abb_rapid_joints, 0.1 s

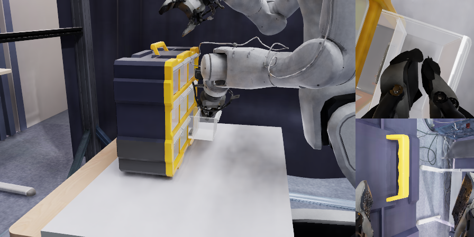R joints -43 -51 43 -123 -70 -37 49, 433 0 396, 52 66 -54, 71 2 71, 91. L joints 77 -93 -52 -82 91 -33 -42, 335 -114 95, 22 -64 -74, -94 -33 0, 0. Camera 162 1036 429, 23 -93 -29, -97 -24 0
T_ROB_R: MoveAbsJ [-42.6,-51.1,43.4,-122.7,-70.4,-37.4,49.3], vmax, fine, tool0;
T_ROB_R: g_MoveTo 90.7;
T_ROB_L: MoveAbsJ [76.9,-92.5,-52.1,-81.7,91.4,-33.4,-42.1], vmax, fine, tool0;
T_ROB_L: g_MoveTo 0.0;

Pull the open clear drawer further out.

T_ROB_R: g_MoveTo 90.1;
T_ROB_L: MoveAbsJ [78.3,-91.9,-51.4,-82.8,91.9,-32.8,-42.0], vmax, fine, tool0;
